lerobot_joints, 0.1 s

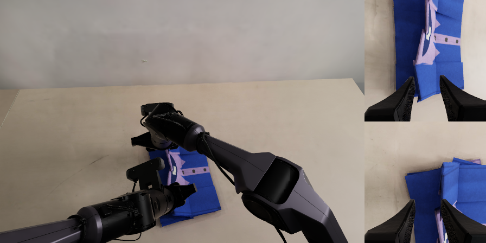R joints 41 136 -122 -11 65 46, 392 73 82, 29 8 -95, 9 -99 -5, 37. L joints -58 89 -44 32 24 -96, 231 47 91, 43 -25 -87, 18 -92 35, 37. Camera 9 28 704, 60 -3 -80, -5 -100 0
{"right_j1.pos": 40.7, "right_j2.pos": 136.3, "right_j3.pos": -121.6, "right_j4.pos": -11.2, "right_j5.pos": 65.1, "right_j6.pos": 45.9, "right_grip.pos": 37, "left_j1.pos": -58.5, "left_j2.pos": 89.2, "left_j3.pos": -43.6, "left_j4.pos": 31.7, "left_j5.pos": 24.4, "left_j6.pos": -96.3, "left_grip.pos": 37}

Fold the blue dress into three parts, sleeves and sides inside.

{"right_j1.pos": 41.7, "right_j2.pos": 136.7, "right_j3.pos": -124.1, "right_j4.pos": -10.1, "right_j5.pos": 64.1, "right_j6.pos": 43.6, "right_grip.pos": 38, "left_j1.pos": -56.5, "left_j2.pos": 85.4, "left_j3.pos": -40.7, "left_j4.pos": 28.7, "left_j5.pos": 24.6, "left_j6.pos": -91.1, "left_grip.pos": 38}
